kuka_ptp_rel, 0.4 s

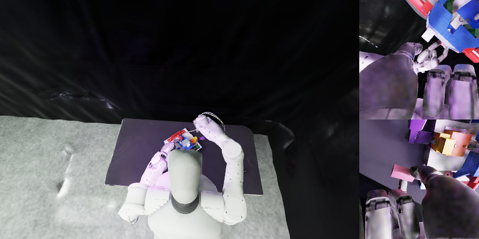R joints 95 -12 -22 48 -83 31 -10, 595 -88 105, -17 -11 -98, -98 -5 18, 13, tips -35 -86 194, -35 -109 197, -18 -75 99, 1 -78 91, 19 -87 80. L joints 0 -20 71 116 -121 7 -16, 417 33 161, 34 -81 -48, 93 37 3, 30, tips -44 77 197, -42 114 197, -17 75 101, 3 76 93, 21 82 84. Camera -86 36 1324, 53 2 -85, 8 -100 2

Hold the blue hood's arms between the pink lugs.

R: PTP_REL {A1 0.27, A2 -1.51, A3 -0.38, A4 0.77, A5 -0.59, A6 -0.35, A7 0.88}
R: GRIP(9.4)
L: PTP_REL {A1 0.22, A2 -0.10, A3 -0.05, A4 -0.07, A5 0.38, A6 0.46, A7 0.03}
L: GRIP(32.8)
